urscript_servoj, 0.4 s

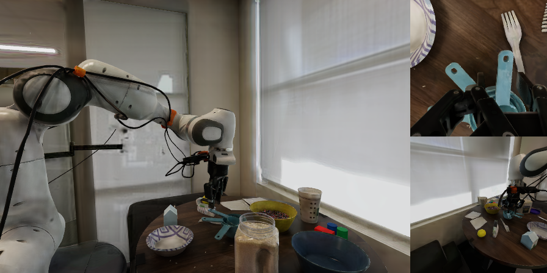R joints -6 -3 14 -117 7 110 65, 516 98 104, -7 12 -99, 86 51 0, 43. Camera 165 -540 392, 45 89 -5, 89 -45 -2
servoj([-0.1115, -0.0564, 0.2403, -2.0373, 0.1295, 1.9274, 1.1350])
rq_move(131)

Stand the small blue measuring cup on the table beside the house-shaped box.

servoj([-0.1073, -0.0312, 0.2460, -2.0026, 0.1112, 1.9213, 1.1726])
rq_move(129)
